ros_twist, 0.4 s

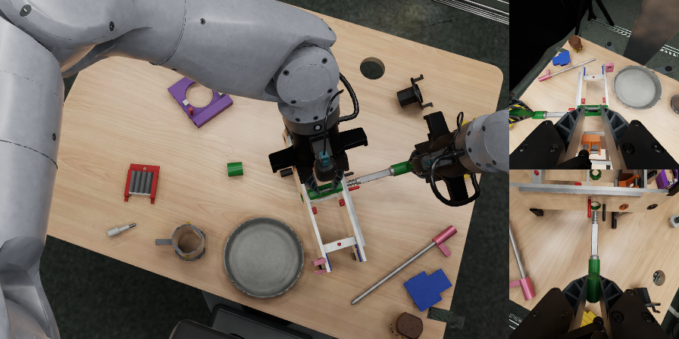R 430 -146 84, 3 34 -94, 79 56 23, 10. L 331 -11 139, -31 -36 -88, -56 82 -14, 22. Camera 93 23 937, 27 9 -96, 33 -95 0

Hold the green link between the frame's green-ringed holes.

right_twist: {linear: {x: 0.000, y: 0.000, z: 0.000}, angular: {x: 0.00, y: 0.00, z: 0.00}}
right_gripper: {position: 0.000}
left_twist: {linear: {x: 0.004, y: -0.008, z: -0.013}, angular: {x: 0.00, y: 0.00, z: 0.00}}
left_gripper: {position: 0.000}
